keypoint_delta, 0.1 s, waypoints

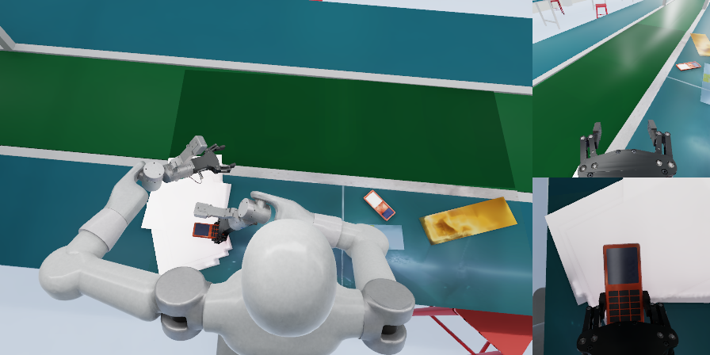R -151 1227 301, -54 84 -3, 8 9 99, 53. L -116 1084 521, 81 38 46, 50 0 -87, 69. Camera 1308, 2 92 38, 100 -2 0

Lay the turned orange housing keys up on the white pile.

R481500501515510517506502488 L500500501502498496498498504
